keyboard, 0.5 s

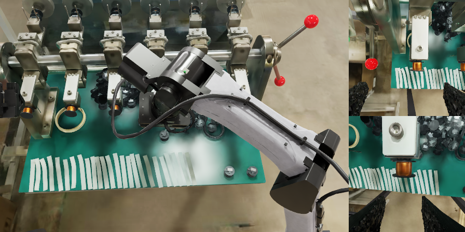R -29 603 335, -17 95 26, 99 17 5, 47. L -363 545 336, 0 89 45, 100 -2 5, 94. Camera 841, 1 87 49, 100 -1 0

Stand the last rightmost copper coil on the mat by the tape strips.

R> f1 w1
